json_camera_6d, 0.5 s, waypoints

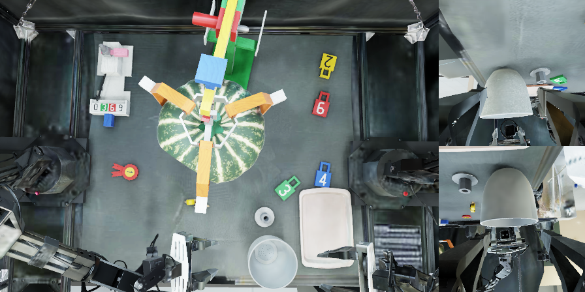R 249 297 683, -75 8 65, 2 99 -11, 63. L -13 283 732, 68 2 73, 0 -100 2, 62. Camera 853, 0 -9 -100
{"right": {"position": [0.249, 0.297, 0.683], "rotation": [0.658, 0.068, 0.750, 0.019, 0.994, -0.107], "gripper": 0.063}, "left": {"position": [-0.013, 0.283, 0.732], "rotation": [-0.730, 0.015, 0.684, 0.002, -1.000, 0.024], "gripper": 0.062}}

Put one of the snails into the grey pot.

{"right": {"position": [0.225, 0.268, 0.673], "rotation": [0.579, -0.366, 0.729, 0.238, 0.931, 0.278], "gripper": 0.056}, "left": {"position": [-0.059, 0.273, 0.664], "rotation": [-0.607, -0.391, 0.692, 0.285, -0.920, -0.269], "gripper": 0.061}}
